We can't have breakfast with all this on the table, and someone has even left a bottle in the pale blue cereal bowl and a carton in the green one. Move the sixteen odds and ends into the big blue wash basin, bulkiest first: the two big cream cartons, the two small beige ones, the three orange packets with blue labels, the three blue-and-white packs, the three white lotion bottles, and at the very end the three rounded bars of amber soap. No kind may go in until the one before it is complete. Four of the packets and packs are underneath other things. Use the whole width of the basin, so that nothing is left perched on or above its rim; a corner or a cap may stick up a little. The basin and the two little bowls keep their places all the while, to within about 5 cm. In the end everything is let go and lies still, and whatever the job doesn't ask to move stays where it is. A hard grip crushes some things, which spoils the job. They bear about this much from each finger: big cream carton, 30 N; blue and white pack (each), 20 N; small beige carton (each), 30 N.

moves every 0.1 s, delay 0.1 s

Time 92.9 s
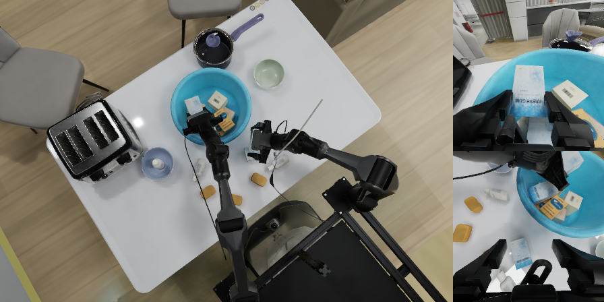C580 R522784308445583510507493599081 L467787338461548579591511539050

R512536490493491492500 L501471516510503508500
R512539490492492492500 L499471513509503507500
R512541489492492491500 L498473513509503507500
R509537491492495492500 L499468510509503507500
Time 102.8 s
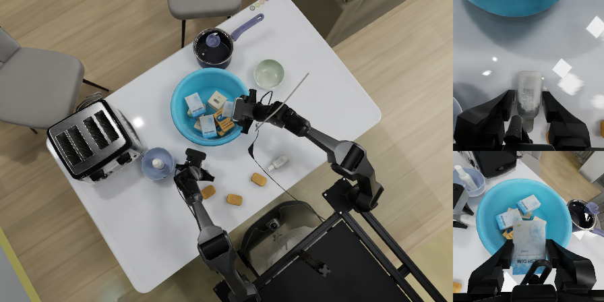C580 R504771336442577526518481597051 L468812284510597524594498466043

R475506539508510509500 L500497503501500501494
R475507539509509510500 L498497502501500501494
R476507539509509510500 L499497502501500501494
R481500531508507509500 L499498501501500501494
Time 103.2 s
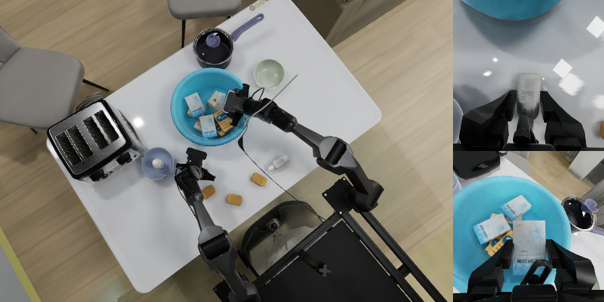C580 R498780346443575534529479594051 L469812284510596524594499466036

R484501526508505508500 L499498501501500501495
R485501524508504508500 L499498500500500500495
R485501521508503507500 L500499500500500500507
R486501517507502506500 L500499499
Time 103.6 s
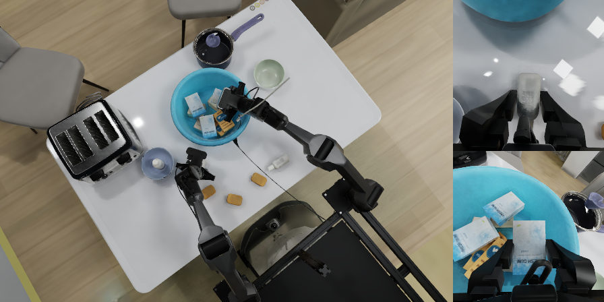C580 R494789352444573538534478591051 L469812285510596525594500466036

R489497513506501505500 L502492499
R491494511506500505500 L505485499
R493486509506500505517 L509477498
R495483507506500505517 L511474498500500500500
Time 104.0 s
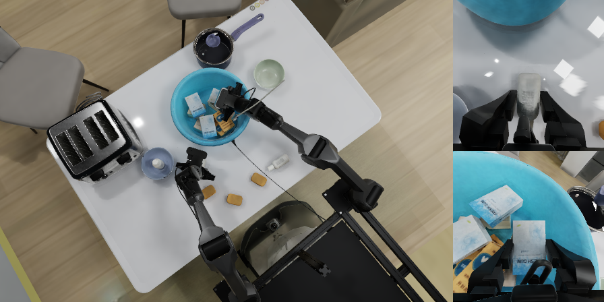C580 R492795355444573540536478591055 L469809285509596526594500465036

R495484506506500504510 L511475498
R495485505505499504500 L507483498
R495485504505499504500 L505486499500499499500
R496485505506499503500 L504488500500498499500
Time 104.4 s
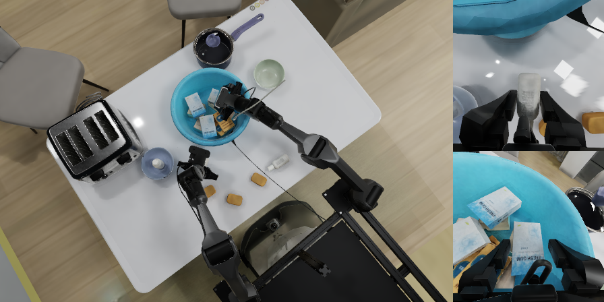C580 R492795355443572540536478591067 L472802285509596527594501465036

R496486504505500503500 L503489501
R497487503504500503500 L503489501501498499500
R497489501503499502500 L503490501
R498491500 L503491500
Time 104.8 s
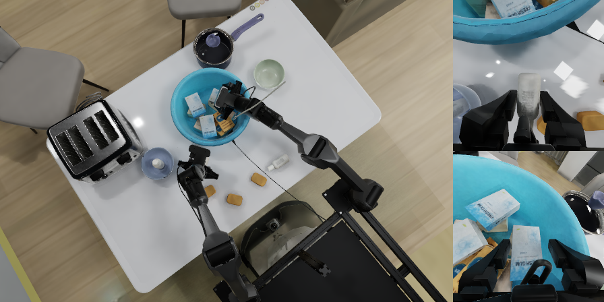C580 R491794356443570542536476590068 L472798286508596528594502466036

R499492500 L504491500
R499492500 L503492501500499498500
R499493499 L502495501
R499495500 L501498500
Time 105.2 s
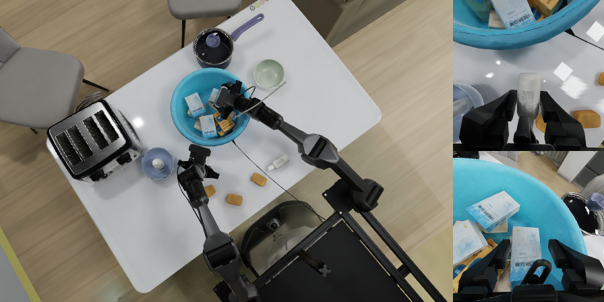C580 R491793357442569543536475590068 L473796286508595528594502467036

R499497500
hold
R500504499
R501506498
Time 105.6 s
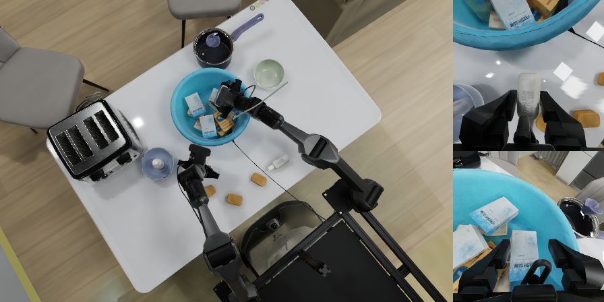C580 R490790357441568544537474590068 L473796286509596528594501467036

R501506499
R501506499
R500505499
R500504499
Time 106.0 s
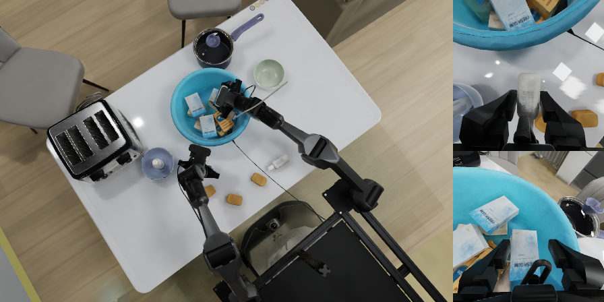C580 R490791357441568543536475590068 L473795286509595528594501467036

R500502500
hold
hold
hold
hold
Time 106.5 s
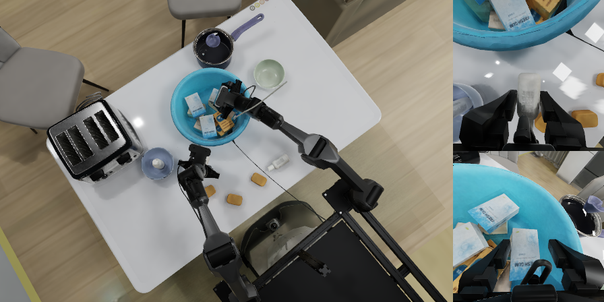C580 R491792357442569543536475590068 L473795286509595528594501467036

hold
hold
hold
hold
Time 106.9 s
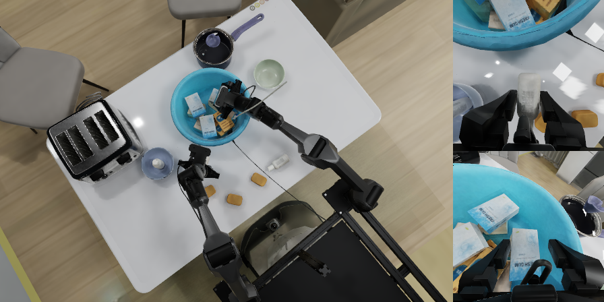C580 R491792357441569543536475590068 L473795286509595528594501467036

hold
R503491496 L500500500500500500504
R506482491
R513473482499498499495 L501482504505500501500
R518462476499495498495 L503464509509499502500
R522464470499491497500 L504453515512499502500
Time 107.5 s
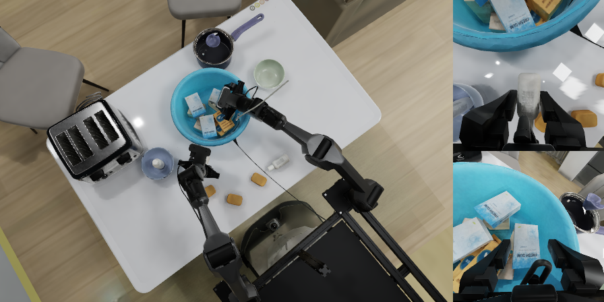C580 R494788354443572541535476591065 L474793286509595530595501467036

R524471467498489495500 L504451519513499502500
R527481466497488493500 L506455521513500501500
R518492477497492495500 L506471515509500501500
R520498476496491494500 L506475521509500501500
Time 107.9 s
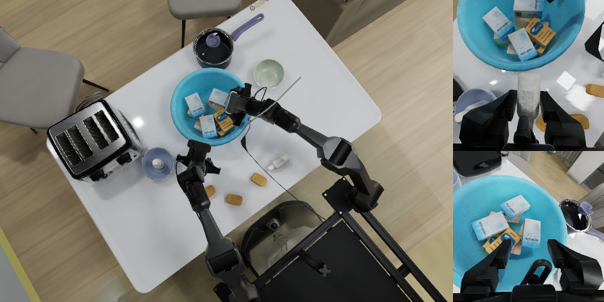C580 R501777344442574533523475594063 L474779292507590542595507469036

R524501472495490492500 L506475529510499501500
R529502468495488491500 L507474535512499501500
R531507467495487490500 L508479539512499500500
R532514468495487490500 L508483542512499500500
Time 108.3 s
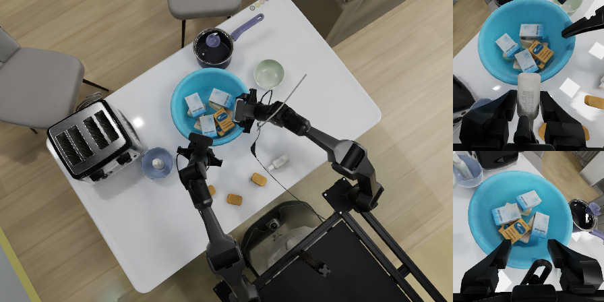C580 R508774335444579524510477597063 L476771300505586551595512470036

R531520468494488490500 L507484543513499501500
R531526468494488490500 L506496543512498501500
R530529468494488489500 L505505544511498500500
R530531467494487489500 L503512547511498500500
